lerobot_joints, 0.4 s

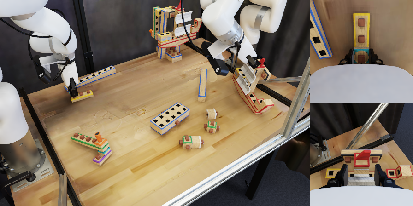R joints 14 3 8 63 23 99 42, -206 -290 211, -17 -69 -70, -91 38 -15, 44. L joints 87 -9 -48 27 -13 33 -122, 227 282 44, 0 1 -100, -99 13 0, 31. Camera -679 499 700, 63 -45 -64, -58 -82 0
{"right_j1.pos": 13.6, "right_j2.pos": 2.9, "right_j3.pos": 8.2, "right_j4.pos": 63.4, "right_j5.pos": 22.9, "right_j6.pos": 99.4, "right_j7.pos": 41.8, "right_grip.pos": 50, "left_j1.pos": 86.7, "left_j2.pos": -9.4, "left_j3.pos": -47.7, "left_j4.pos": 26.5, "left_j5.pos": -13.2, "left_j6.pos": 33.5, "left_j7.pos": -121.8, "left_grip.pos": 34}

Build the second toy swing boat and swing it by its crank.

{"right_j1.pos": 13.6, "right_j2.pos": 2.9, "right_j3.pos": 8.2, "right_j4.pos": 63.4, "right_j5.pos": 22.9, "right_j6.pos": 99.4, "right_j7.pos": 41.8, "right_grip.pos": 52, "left_j1.pos": 87.0, "left_j2.pos": -8.5, "left_j3.pos": -48.0, "left_j4.pos": 26.1, "left_j5.pos": -12.4, "left_j6.pos": 32.5, "left_j7.pos": -122.4, "left_grip.pos": 0}
